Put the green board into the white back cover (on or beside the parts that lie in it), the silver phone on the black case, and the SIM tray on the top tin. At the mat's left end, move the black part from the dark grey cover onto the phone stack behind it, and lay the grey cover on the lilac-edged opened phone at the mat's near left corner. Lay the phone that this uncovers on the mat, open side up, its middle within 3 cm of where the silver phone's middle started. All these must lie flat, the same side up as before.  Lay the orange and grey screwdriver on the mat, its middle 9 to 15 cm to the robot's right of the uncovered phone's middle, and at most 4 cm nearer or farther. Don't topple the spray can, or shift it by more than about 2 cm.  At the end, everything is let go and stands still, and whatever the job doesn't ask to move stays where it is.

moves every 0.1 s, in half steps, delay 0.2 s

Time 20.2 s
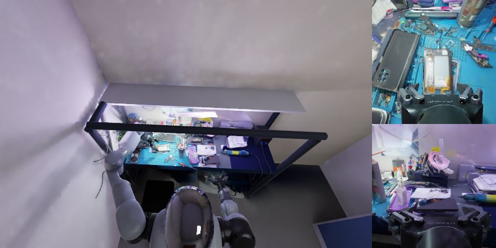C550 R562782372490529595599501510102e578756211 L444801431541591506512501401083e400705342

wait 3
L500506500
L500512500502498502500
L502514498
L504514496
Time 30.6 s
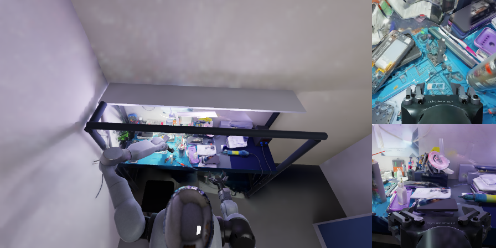C550 R562782372490529595599501510102e578756211 L474804427527589536580500440057e399689343

L492512505
L496514504
L496514502e517490509
L496510502e517482509
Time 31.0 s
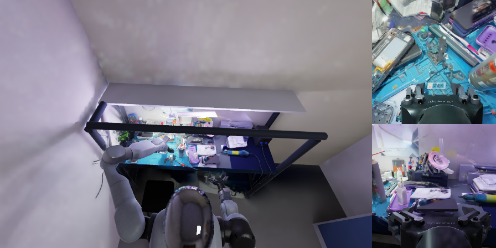C550 R562782372490529595599501510102e578756211 L474807428527589536580500440057e402687345

L494502504
L494504502
L496506502
L496508502e512490507
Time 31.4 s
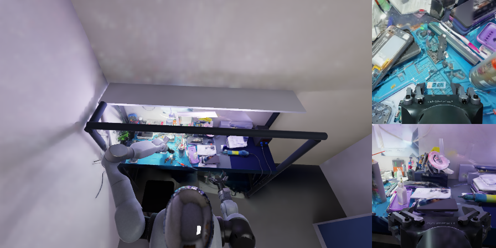C550 R562782372490529595599501510102e578756211 L474808428527589536580500440057e404685346

L496508502e514488507
L500500500
L500500500
hold
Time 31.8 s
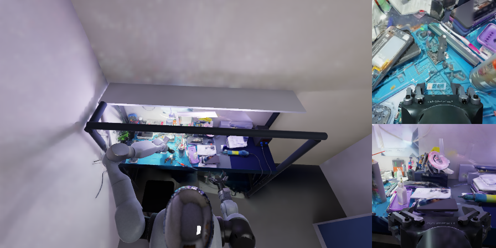C550 R562782372490529595599501510102e578756211 L474809428528589536580500440057e406684347

hold
L496500502
L496500502
L496500502500500500477
L496500502500500500477
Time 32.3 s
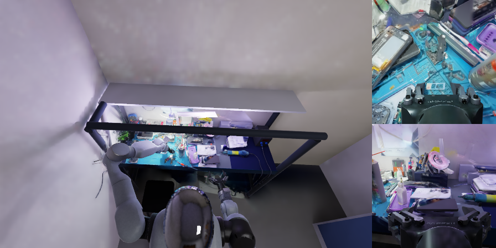C550 R562782372490529595599501510102e578756211 L475809428527589536580500440057e406683347

L496500500502500500485
L496502500500500500495
L500502498500500500495
L502502498500500500495
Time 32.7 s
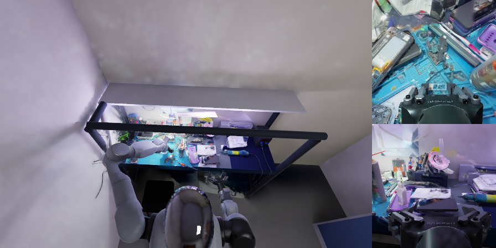C550 R562782372490529595599501510102e578756211 L474808429527589537580500440040e406683347

L502496498500500500505
L502490498
L502478498
L500466502e502468496
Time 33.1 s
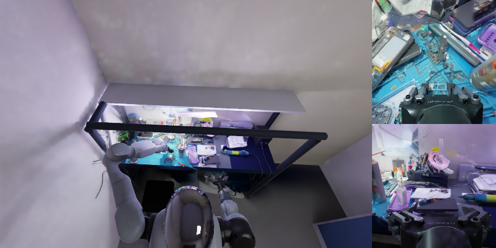C550 R562782372490529595599501510102e578756211 L474808428527589536580500440040e406683347

L502474504e504472500
L504488502
L504498498
hold
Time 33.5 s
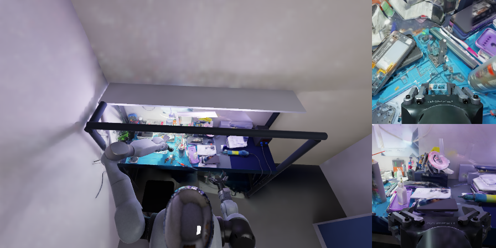C550 R562782372490529595599501510102e578756211 L474804429527589537580500440040e406679346

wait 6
L491492515504496498500
L480484529506492498500
L467474546508488497500
L466468556512484497500
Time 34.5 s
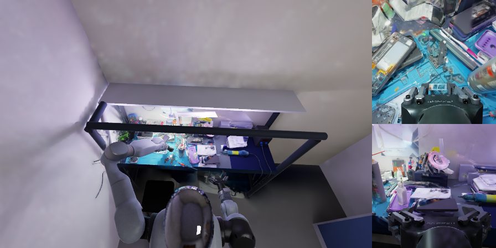C550 R562782372490529595599501510102e578756211 L474803430528588538581500441040e406679346

L460468559512482497500
L463470554510484497500
L460470561512484497500
L460472561512484497500
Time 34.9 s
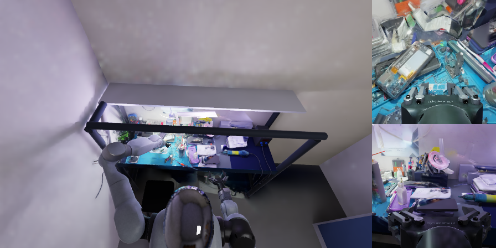C550 R562782372490529595599501510102e578756211 L467797439525585546587501450040e403679345

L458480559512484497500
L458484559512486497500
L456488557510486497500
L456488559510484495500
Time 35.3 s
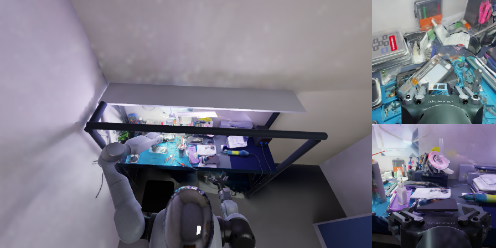C550 R562782372490529595599501510102e578756211 L460792451522580556591503459038e402680344

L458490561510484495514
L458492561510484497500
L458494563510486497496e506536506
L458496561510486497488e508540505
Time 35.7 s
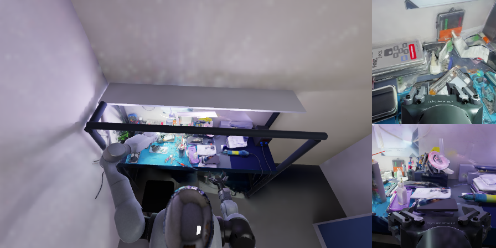C550 R562782372490529595599501510102e578756211 L453790461519576562595502468039e403683345

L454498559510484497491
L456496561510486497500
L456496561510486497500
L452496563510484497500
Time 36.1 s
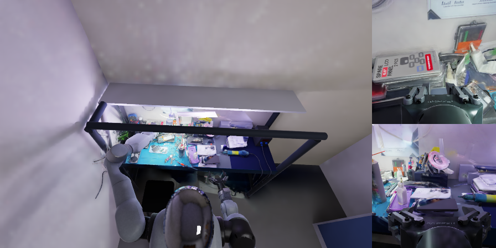C550 R562782372490529595599501510102e578756211 L445789475514571569598502478035e406690347

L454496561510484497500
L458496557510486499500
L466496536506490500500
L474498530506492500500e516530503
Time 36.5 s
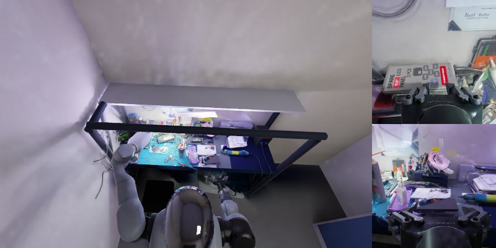C550 R562782372490529595599501510102e578756211 L437789486509565575599500488035e412696350

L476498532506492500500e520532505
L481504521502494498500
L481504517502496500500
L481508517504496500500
